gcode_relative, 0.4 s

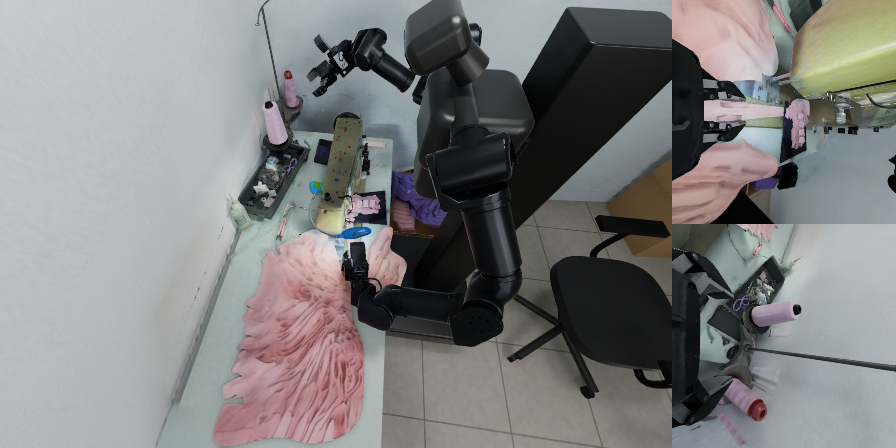R 462 -434 272, 76 31 -57, 37 -93 0, 107. L 207 173 25, 15 -83 -54, -98 -18 0, 32. Camera 207 638 955, 7 -53 -84, -99 -13 0

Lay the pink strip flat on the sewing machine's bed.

T2 G91 G1 X5.0 Y-0.9 Z-7.1 A0.1 B0.1 C0.1 S13.8
